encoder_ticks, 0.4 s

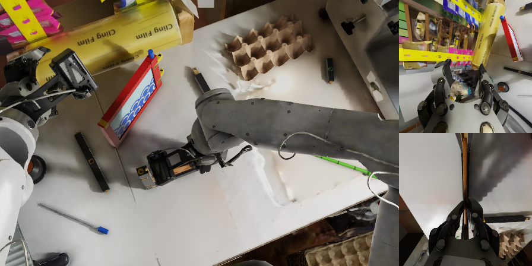R joints 38 -63 -37 -92 12 -33 52, 432 -78 72, 0 25 -97, 100 -2 0, 6. L joints 109 62 -127 -87 7 -20 -15, 600 114 396, 77 -39 -50, -60 -20 -77, 56. Camera 200 2 1063, 28 -12 -95, -39 -92 0
2483,1326,1632,1000,2185,1671,2641,6,3287,2759,601,1063,2122,1820,1876,56

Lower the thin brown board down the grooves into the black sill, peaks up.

2473,1325,1629,1000,2176,1676,2633,0,3287,2759,601,1063,2122,1820,1876,57
